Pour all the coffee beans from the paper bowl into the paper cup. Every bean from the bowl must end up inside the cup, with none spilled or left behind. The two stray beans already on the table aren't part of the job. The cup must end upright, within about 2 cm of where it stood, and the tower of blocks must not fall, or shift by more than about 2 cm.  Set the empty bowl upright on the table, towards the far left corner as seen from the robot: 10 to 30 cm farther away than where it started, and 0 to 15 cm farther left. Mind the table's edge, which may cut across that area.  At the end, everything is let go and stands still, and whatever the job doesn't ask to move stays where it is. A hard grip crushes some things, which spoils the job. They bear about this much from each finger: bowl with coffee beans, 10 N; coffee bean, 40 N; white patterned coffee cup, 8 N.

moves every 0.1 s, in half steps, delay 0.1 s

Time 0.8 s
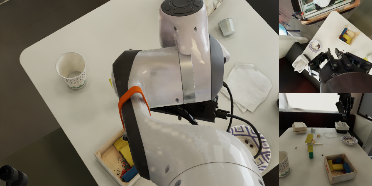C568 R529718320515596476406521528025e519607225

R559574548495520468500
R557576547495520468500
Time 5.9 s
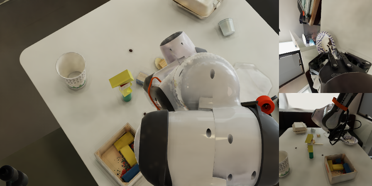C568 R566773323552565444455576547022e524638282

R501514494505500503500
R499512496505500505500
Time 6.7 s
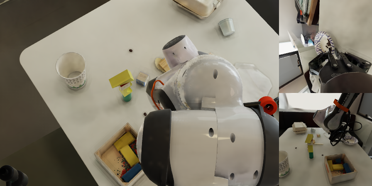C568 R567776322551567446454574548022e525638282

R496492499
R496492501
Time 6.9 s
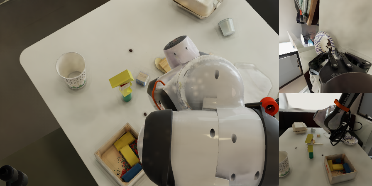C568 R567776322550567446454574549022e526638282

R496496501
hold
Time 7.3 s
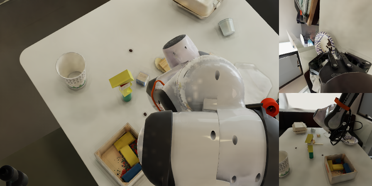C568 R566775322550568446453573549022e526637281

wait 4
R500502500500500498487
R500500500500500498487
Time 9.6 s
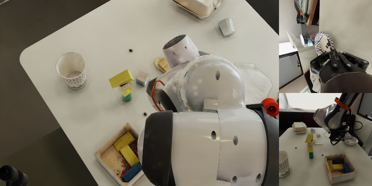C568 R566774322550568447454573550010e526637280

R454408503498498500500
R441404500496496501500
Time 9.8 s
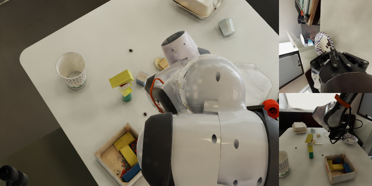C568 R565770323551568447454573550010e525635279

R431406497496492501500
R424414494495490503500
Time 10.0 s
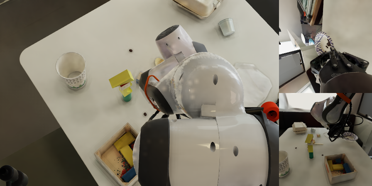C568 R562764325553568448454574549010e524632276

R420420493497486503500
R418426491497484503500
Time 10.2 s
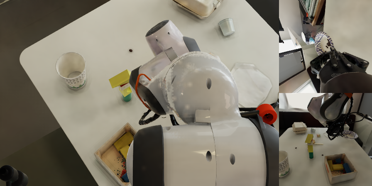C568 R557758326555567450452574547010e521629273

R418428491495482503500
R417430488495480503500
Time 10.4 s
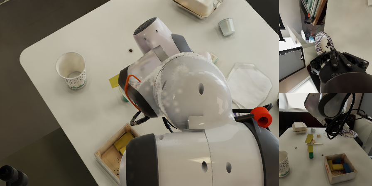C568 R551753326557568453450574545010e519626270

R416432490495478503500
R416434490495476503500
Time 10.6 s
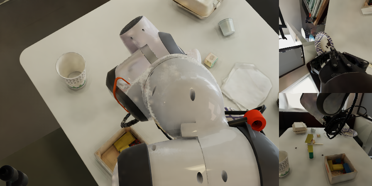C568 R545749327559568456447574542010e517624268

R418436493495474503500
R420438493495472503500
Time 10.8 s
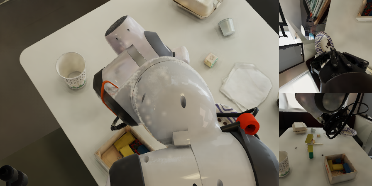C568 R538745327561568460444573539010e515622265

R420438493495470503500
R421438495495468505500
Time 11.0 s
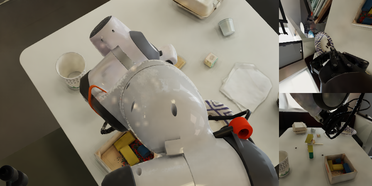C568 R532742328563568464441573535010e513620262

R421438495492468507500
R423440498492466509500
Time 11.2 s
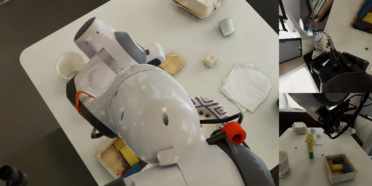C568 R526738328565569469437572530010e512618259

R423442498492466509500
R423444498491466512500
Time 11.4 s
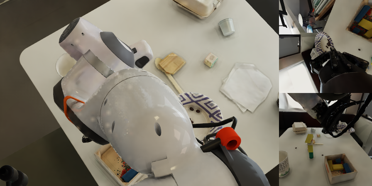C568 R519734329566570474434571523010e510617256

R421444497491466512500
R419446497490466516500
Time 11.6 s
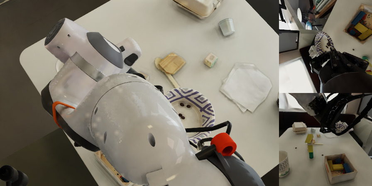C568 R514731330566572479430569517010e510616253

R416448498492466519500
R413450498491466523500
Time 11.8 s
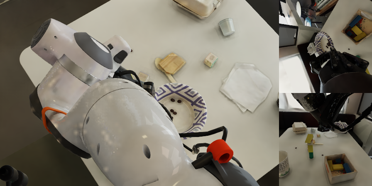C568 R508727331566573484427568509010e509614251

R410454501493466525500
R405456506492466527500
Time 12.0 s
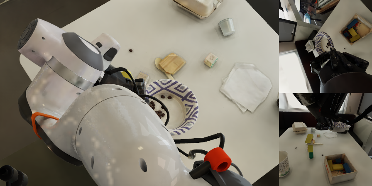C568 R502724331564576488424565501010e509613248

R404460508492466529500
R401462512493468531500
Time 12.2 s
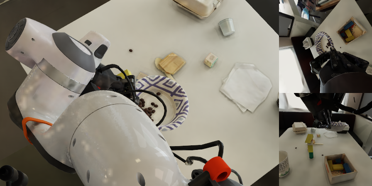C568 R496721332561579493421561494010e508612245

R401462515493468533500
R400464519492468535500
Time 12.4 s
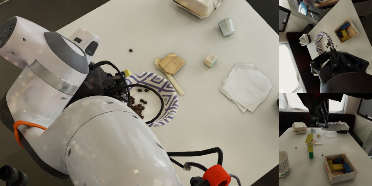C568 R489719333556583497418555486010e508611242

R399466521494468536500
R396470525494470536500
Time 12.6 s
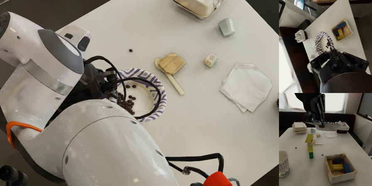C568 R483716334550587500415549479010e508611241

R396472525494472536500
R394478528494474538500
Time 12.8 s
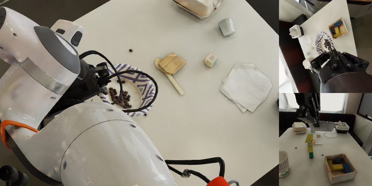C568 R476714336543590503414542472010e509610240

R393482530494474538500
R394488535494476538500
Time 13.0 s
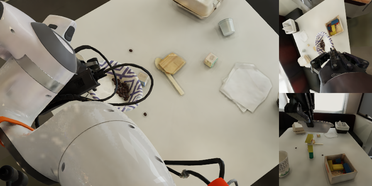C568 R470713338535594505412534466010e508610240

R394494539494480538500
R392502544492482535500
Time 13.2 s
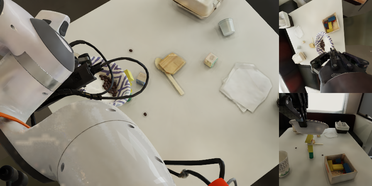C568 R463712339527596506412527461010e508611240

R391510548490486535500
R391518552489488532500
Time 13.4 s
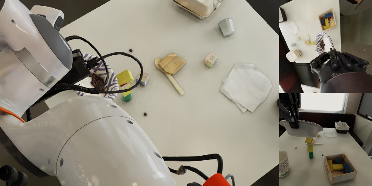C568 R457712342519598506412520457010e508611242

R392522555489492532500
R394528557487494530500
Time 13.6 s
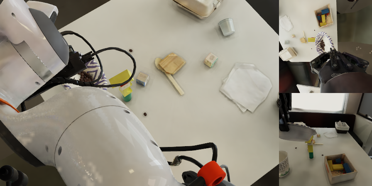C568 R451713344513599505412514454010e507613246

R398532558488496528500
R419524546489498522500
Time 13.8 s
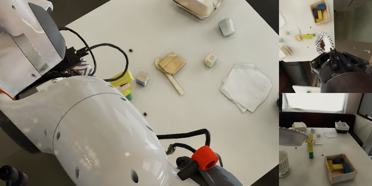C568 R445715348507600503412507453010e506615250

R425526543490498518500
R432524539492498517500
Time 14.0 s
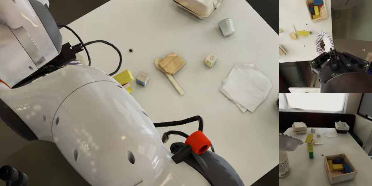C568 R440717350503600501412503453010e504617255

R435522535492498517500
R440518530493500515500
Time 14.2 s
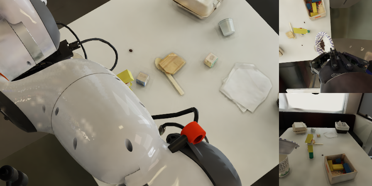C568 R437719352501600500412500453010e503619258

R447516526493500515500
R452514522493500513500
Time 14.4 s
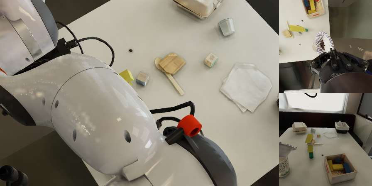C568 R435720354499600499412498453010e503621261

R455512519496498511500
R457512517496498511500
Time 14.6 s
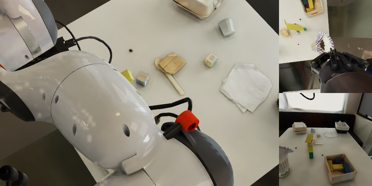C568 R433722355497600498412496453010e502623262

R460510516496498509500
R460510516496498509500
